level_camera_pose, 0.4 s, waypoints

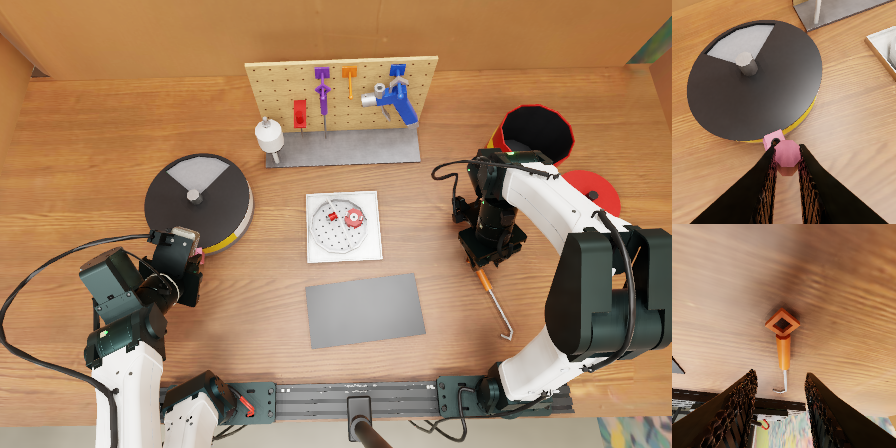R 285 745 184, 14 93 -34, 93 0 37, 41. L -278 692 179, 9 73 67, 96 12 -27, 18. Camera 801, -1 94 34, 100 1 0
R571686296514593466593500537041 L431673295509573567596512473018

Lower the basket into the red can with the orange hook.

R573695290514592463593501537029 L428669297524545586594512468000
